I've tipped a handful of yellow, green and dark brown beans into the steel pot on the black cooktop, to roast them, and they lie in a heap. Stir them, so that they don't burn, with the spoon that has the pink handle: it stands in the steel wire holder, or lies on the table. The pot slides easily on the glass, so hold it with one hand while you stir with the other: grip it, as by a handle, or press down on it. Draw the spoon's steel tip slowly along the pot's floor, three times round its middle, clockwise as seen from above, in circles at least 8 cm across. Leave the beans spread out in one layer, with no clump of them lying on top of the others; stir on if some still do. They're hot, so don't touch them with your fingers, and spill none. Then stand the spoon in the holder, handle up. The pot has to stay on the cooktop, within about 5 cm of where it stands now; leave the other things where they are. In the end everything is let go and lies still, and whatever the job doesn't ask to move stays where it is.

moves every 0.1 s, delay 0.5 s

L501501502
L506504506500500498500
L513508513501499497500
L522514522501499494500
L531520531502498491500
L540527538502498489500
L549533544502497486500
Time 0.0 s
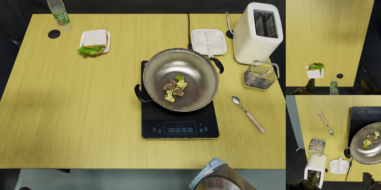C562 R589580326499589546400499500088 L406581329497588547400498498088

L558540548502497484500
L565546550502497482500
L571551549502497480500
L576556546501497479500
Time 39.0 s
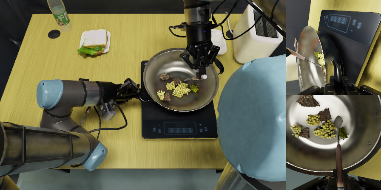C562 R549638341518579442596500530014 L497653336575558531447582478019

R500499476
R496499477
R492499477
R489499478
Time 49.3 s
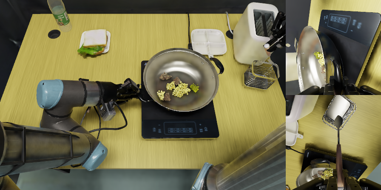C562 R599621357452586484531500405014 L497653336575558531447582478019

R507525502
R508525502
R508525502
R509525502
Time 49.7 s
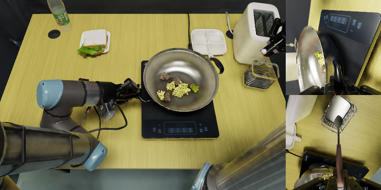C562 R600626357452587484531500405014 L497653336575558531447582478019

R509525503
R509524503
R508523503
R508522502
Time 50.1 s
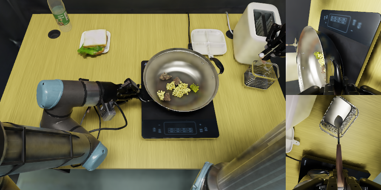C562 R601632357452586485530500405014 L497653336575558531447582478019

R507520502
R507519502
R506517502
R505516501
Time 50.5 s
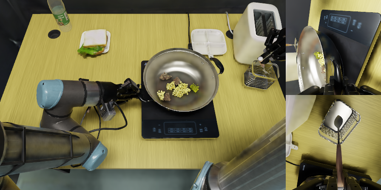C562 R603638358452586485530500405014 L497653336575558531447582478019

R505514501
R504513501
R504512501
R504511501
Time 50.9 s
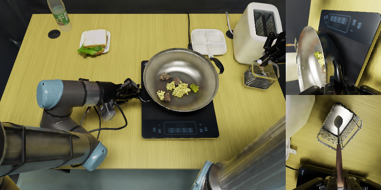C562 R605642359452586485530500405014 L497653336575558531447582478019

R503510501
R503509501
R503509501
R503508500
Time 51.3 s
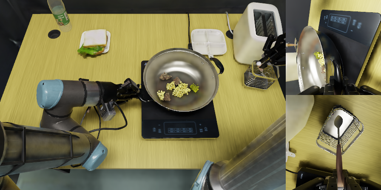C562 R606645359452586485530500405014 L497653336575558531447582478019

R502507500
R502507500
R502506500
R502506500
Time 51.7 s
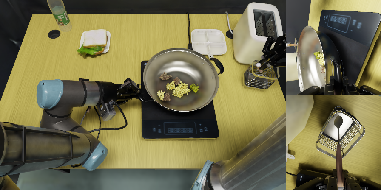C562 R607647359452586485530500405014 L497653336575558531447582478019

R502506500
R501506500
R501505500
R501505500
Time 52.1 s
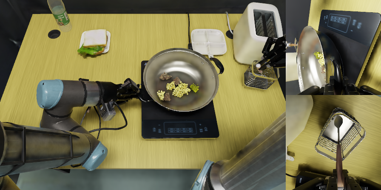C562 R607649359452586485530500405014 L497653336575558531447582478019

R501504500
R501505500
R501505500
R502505501
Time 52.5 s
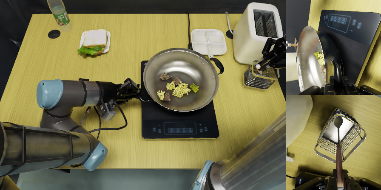C562 R608650359452586485530500405014 L497653336575558531447582478019

R502505500
R501504500
R501503500
R500502500
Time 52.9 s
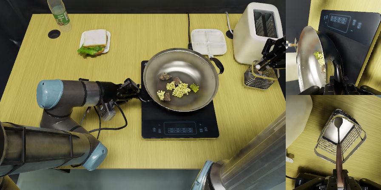C562 R608650359452586485530500405014 L497653336575558531447582478019

hold
hold
hold
hold
